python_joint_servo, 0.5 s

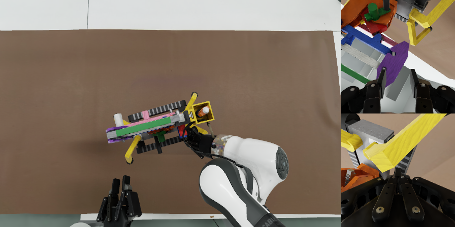R joints 23 2 11 -139 66 156 36, 441 -58 71, 15 56 -82, -83 -38 -41, 0. L joints -17 -60 -47 -166 29 155 63, 332 135 250, 88 6 -47, -32 81 -49, 39. Camera 462 0 748, 11 0 -99, 0 -100 0
right.servo_j([0.409, 0.036, 0.195, -2.432, 1.159, 2.727, 0.631])
right.gripper.move(0.000)
left.servo_j([-0.292, -1.040, -0.816, -2.902, 0.509, 2.702, 1.107])
left.gripper.move(0.039)

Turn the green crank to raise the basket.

left.servo_j([-0.173, -0.935, -1.022, -2.777, 0.674, 2.626, 1.255])
